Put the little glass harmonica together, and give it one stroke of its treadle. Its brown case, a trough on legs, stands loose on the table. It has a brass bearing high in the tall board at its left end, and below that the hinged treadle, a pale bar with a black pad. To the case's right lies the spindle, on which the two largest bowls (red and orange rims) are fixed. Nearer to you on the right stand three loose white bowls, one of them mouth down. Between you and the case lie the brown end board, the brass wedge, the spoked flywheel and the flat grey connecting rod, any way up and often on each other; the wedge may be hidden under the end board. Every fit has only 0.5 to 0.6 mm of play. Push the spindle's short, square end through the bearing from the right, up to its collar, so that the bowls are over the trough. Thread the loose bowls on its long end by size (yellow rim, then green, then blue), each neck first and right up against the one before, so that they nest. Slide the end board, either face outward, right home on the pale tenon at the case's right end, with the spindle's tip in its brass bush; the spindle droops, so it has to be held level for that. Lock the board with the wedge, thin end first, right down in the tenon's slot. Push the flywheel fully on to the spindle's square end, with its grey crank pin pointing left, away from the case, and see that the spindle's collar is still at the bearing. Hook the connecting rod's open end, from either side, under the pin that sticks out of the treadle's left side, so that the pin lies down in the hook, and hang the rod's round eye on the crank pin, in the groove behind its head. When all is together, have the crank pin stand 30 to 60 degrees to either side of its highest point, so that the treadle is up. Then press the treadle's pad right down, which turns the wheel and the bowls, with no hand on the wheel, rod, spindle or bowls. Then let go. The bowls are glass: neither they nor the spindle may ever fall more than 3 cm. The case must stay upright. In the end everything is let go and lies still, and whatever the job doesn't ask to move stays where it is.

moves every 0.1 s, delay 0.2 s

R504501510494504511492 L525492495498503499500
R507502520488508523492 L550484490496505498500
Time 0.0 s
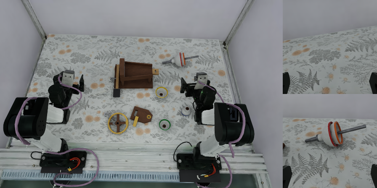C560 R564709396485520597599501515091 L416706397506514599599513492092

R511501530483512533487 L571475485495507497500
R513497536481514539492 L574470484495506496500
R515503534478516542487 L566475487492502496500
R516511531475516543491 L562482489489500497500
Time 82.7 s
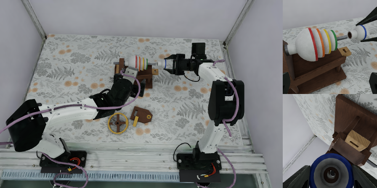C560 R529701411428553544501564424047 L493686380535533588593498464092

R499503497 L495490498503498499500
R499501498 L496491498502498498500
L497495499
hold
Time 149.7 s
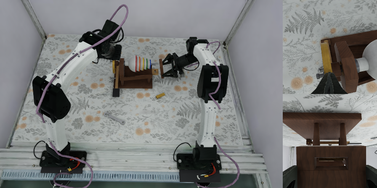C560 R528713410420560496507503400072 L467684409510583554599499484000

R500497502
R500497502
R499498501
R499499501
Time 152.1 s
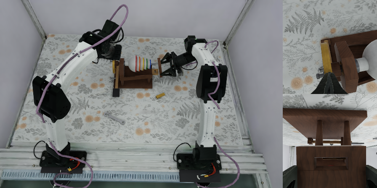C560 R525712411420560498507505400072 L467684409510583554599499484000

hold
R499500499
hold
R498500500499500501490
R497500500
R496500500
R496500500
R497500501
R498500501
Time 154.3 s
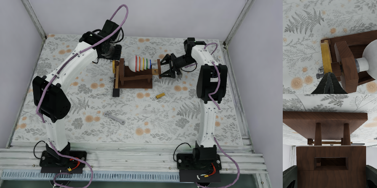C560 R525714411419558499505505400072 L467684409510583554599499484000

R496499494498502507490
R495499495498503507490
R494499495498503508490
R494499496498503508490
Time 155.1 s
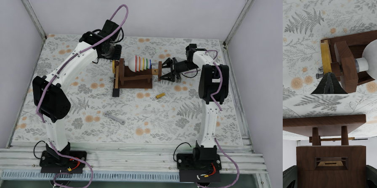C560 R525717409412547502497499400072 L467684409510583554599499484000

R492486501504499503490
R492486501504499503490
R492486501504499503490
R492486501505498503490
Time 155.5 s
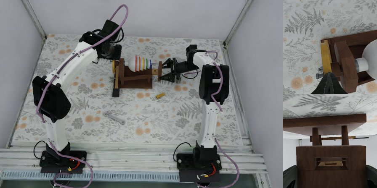C560 R525718409412547503496498400072 L467684409510583554599499484000

R492486501505498502490
R496486501505498502490
R500486501505498502490
R503486501505498502490
R507485502506498502490
R508484503505497499490
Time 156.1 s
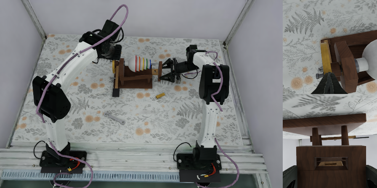C560 R525718409412547502496498400072 L467684409510583554599499484000

R508483505506495495490
R507483506506494491490
R508491505504493488490
R508500501501494486490
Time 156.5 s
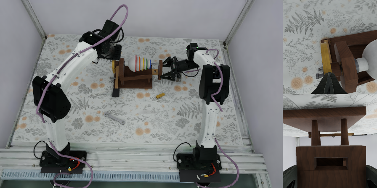C560 R525712410412547502500503400072 L467684409510583554599499484000

R508503499500494485490
R503505496499495487490
R499504496499496490490
R499505496500497493490
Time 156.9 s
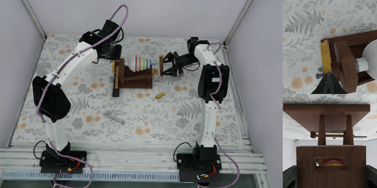C560 R527710412417555499504504400072 L467684409510583554599499484000

R501505498500498495490
R504505500501498496490
R505504500501499496490
R505504501501499496490
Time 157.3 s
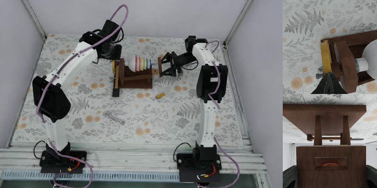C560 R525710411418557497506503400072 L467684409510583554599499484000

R505504501501499496490
R504503501501499497490
R503502501
R502501501
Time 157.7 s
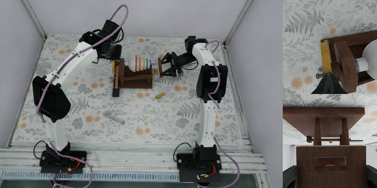C560 R526711411419559496507503400072 L467684409510583554599499484000

hold
hold
hold
hold
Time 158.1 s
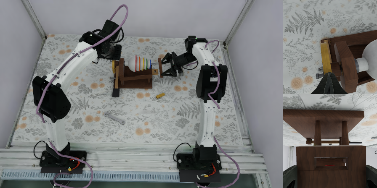C560 R526712411420560496508504400072 L467684409510583554599499484000

R503499500
R505499500
R503500500
R499501499
R497502500
R495501500
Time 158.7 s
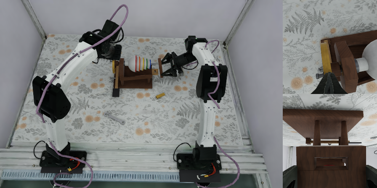C560 R526712410420560496508504400072 L467684409510583554599499484000

R494501500
R495501500
R495501500
R494501499
R494501498
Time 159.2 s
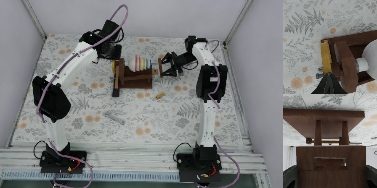C560 R526712411420560496508505400072 L467684409510583554599499484000

R494501498
R494502498
R495502497
R496501497
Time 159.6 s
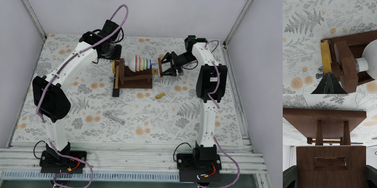C560 R526712411420560497508505400072 L467684409510583554599499484000

R497499498
R499496500
R500495501
R500495500
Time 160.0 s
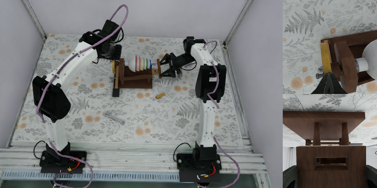C560 R525713411420560496507503400072 L467684409510583554599499484000

R500496500
R500496500
R503496500
R506496500
R506496500
R505496500
R503495499
R501495499
R500495499
R499495499
R499495500
R499495500
R499495500
R499495500
R500495500
R499495500
R499495500
R499497500
hold
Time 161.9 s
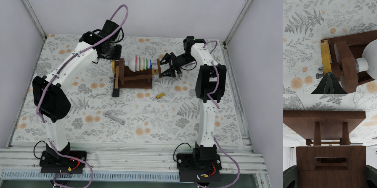C560 R525712411420560496507503400072 L467684409510583554599499484000

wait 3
R500502499
R499503498
R499503498
R499502498
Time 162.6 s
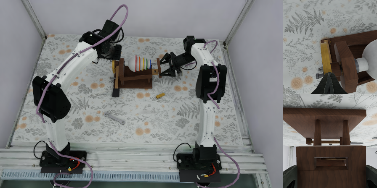C560 R524713410420560496507503400072 L467684409510583554599499484000

R498500499
R498500498
R498501497
R498501496
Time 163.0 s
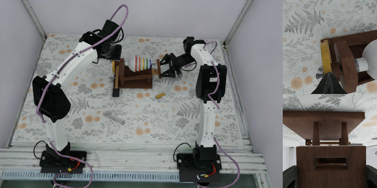C560 R524713410420560497507504400072 L467684409510583554599499484000

R498501496499502503490
R498502496498503506490
R497502496497504508490
R497501499497504510490
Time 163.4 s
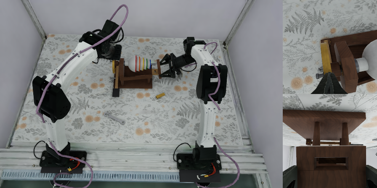C560 R524713409420559498506506400072 L467684409510583554599499484000

R497500499497504511490
R497501499497504512490
R496501500497504512490
R495500500498504512490
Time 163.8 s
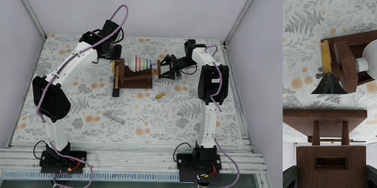C560 R524714409415553502501505400072 L467684409510583554599499484000

R495500500498502509490
R496500500499501506490
R497500500499500504490
R497500499498500504490
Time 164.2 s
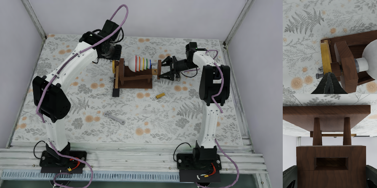C560 R524714409412548504497504400072 L467684409510583554599499484000

R497500499498499504490
R497500499499499503490
R498500499499499503490
R498500500
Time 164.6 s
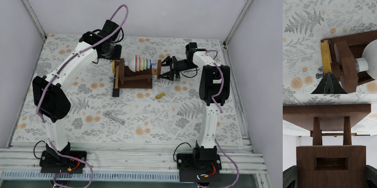C560 R524714409412547504497504400072 L467684409510583554599499484000

R497500500
R495500500
R494500500
R494500500
R494500500
R494500499
R494500499
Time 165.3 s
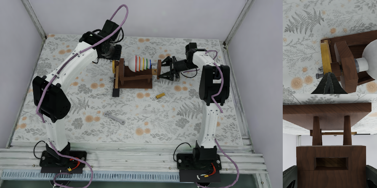C560 R523714409411546504497503400072 L467684409510583554599499484000

R495500499
R495500499
R496500499
R497500499
hold
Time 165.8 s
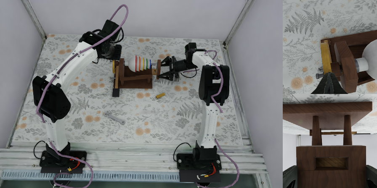C560 R522714409411545504497503400072 L467684409510583554599499484000

hold
hold
hold
hold
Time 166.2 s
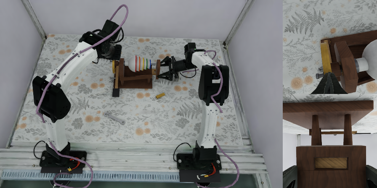C560 R522714409411545504497503400072 L467684409510583554599499484000

R500500499499500500514 L500501501
R500500499499500500513 L499503502500500501500
R503502500500500500511 L499504503
R512511502500501496500 L499505503499500502500
R517514505501502494500 L499505503
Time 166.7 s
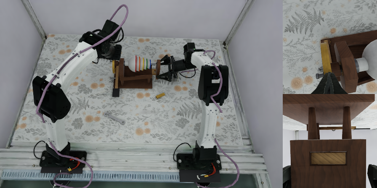C560 R519711408408539501500503400084 L467684409510583554599499484000

R519516505501502493500 L499505503
R519518505500501492500 L499505503
R521519505500501492500 L499505503
R523521506499501492500 L499505503
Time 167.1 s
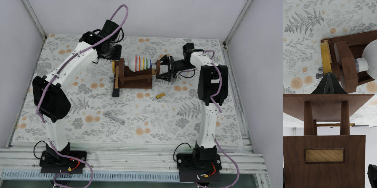C560 R519711408408538501501504400084 L467684409510583554599499484000

R525522505499502492500 L499504503
R525521505500502492500 L498501502
R522518505500502492460 L498499501
R519516505500502492460 L498499500
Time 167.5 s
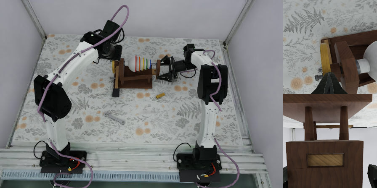C560 R521713408407538500502503400084 L468685410509584554599500484000

R518516503498502492472 L498499500
R517516503499502491473
R517516503498502491473
R517516503499502491490
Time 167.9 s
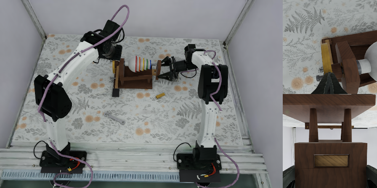C560 R522713409407538500502505400072 L467685410508584554599500484000

R516516502499502492490
R512516502499502492490
R506515502500501492490
R500509501501499495490
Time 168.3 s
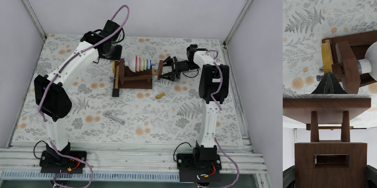C560 R526715409408540501500502400072 L467685410508584554599501484000

R497501501502499497490
R496498501
R497496502
R497495502
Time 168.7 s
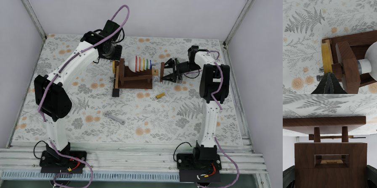C560 R528718409411545501500501400072 L467685410508584554599501484000

R496495501
R497495501
R497495501
R495495500 L500500500
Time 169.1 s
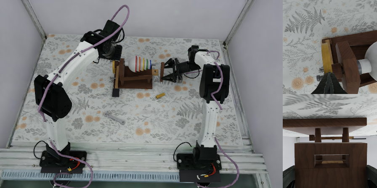C560 R527718409411545501500503400072 L467685410508584554599501484000

R492495500 L500501500
R491495500 L500502500
R490495500 L500502500
R491496499 L500503500
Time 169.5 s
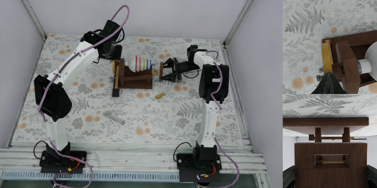C560 R526718410411545501501504400072 L467685410508584554599501484000

R491496498 L500504499
R489495498 L500505499
R487495498 L500505499
R486495498 L499506499
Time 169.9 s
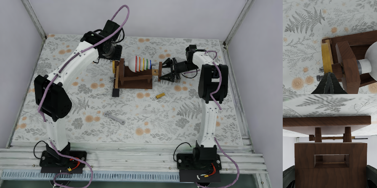C560 R525718410411545502499501400072 L467685410508584554599501484000

R486495498 L499507499
R485495498503498501490 L499507499
R485495498503498501490 L499508498
R484495498503498501490 L500509496
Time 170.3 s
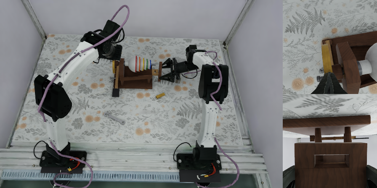C560 R525718410411546502498500400072 L467685410508583555599501484000

R484495498503498501490 L500509496
R484495498503497502490 L500510494
R483495498504497502490 L499510494
R482494498504497502490 L499511493
